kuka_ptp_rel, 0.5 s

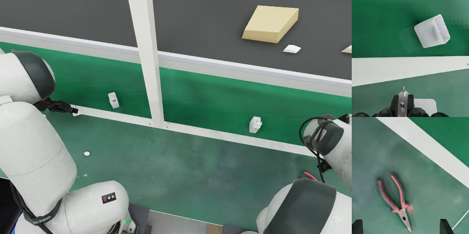R joints -61 -22 35 -160 4 146 -68, 330 -481 174, 0 -19 -98, 59 -79 16, 89. L joints 32 32 23 -114 -48 103 84, 394 553 75, 22 -67 -71, -10 -74 67, 14. Camera 5 15 950, 46 9 -89, 20 -98 0

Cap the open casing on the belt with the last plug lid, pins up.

R: GRIP(88.6)
L: PTP_REL {A1 1.56, A2 -1.49, A3 -6.43, A4 -2.44, A5 -6.49, A6 3.96, A7 31.24}
L: GRIP(0.4)
